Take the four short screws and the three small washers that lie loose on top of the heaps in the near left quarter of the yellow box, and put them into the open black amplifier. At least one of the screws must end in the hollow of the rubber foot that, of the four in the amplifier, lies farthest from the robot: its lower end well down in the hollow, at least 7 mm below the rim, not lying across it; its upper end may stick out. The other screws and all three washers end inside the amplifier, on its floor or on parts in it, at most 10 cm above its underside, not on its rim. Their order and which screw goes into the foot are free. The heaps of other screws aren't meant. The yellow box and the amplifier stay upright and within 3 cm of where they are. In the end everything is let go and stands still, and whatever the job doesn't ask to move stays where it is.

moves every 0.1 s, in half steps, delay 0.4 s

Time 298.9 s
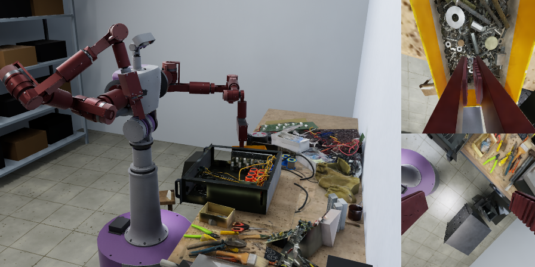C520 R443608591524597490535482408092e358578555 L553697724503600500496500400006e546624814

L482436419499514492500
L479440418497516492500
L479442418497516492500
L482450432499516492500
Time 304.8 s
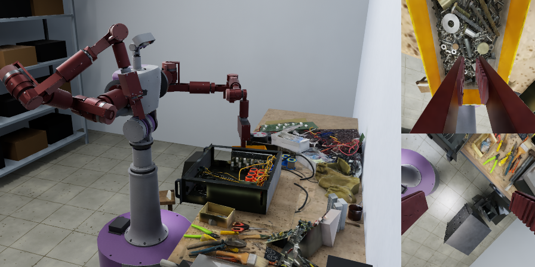C520 R443608591524597490535482408092e358578555 L555699725501600501506501400012e546624813

hold
L498502501
L498504501
L498504501
hold
L500504500
L500506500
L500504500
L500504500
L500506500
L498506501
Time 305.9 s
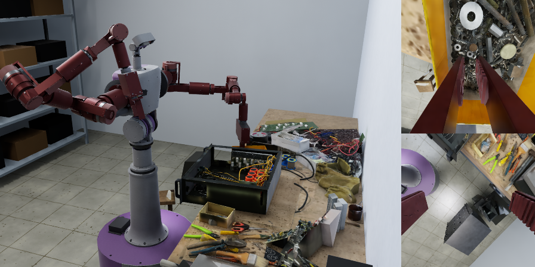C520 R443608591524597490535482408092e358578555 L555703728501600500509500400012e545628818

L498506501
L500506500
L500504500
L500500500
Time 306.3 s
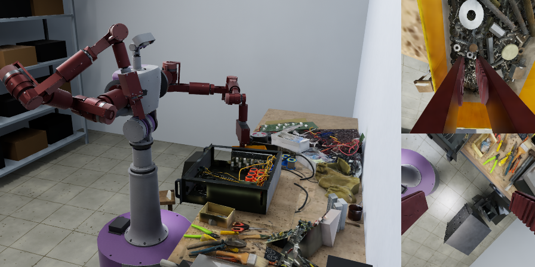C520 R443608591524597490535482408092e358578555 L555704728501600500509500400012e545628818

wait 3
L502500499
L504500501
L504500501
L504500501
L504500501
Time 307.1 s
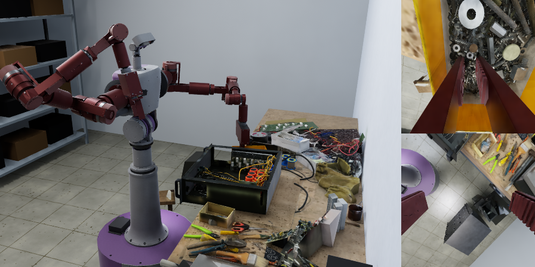C520 R443608591524597490535482408092e358578555 L555705728501600500509500400012e545628818

L504500501
L504500501
L504500501
hold
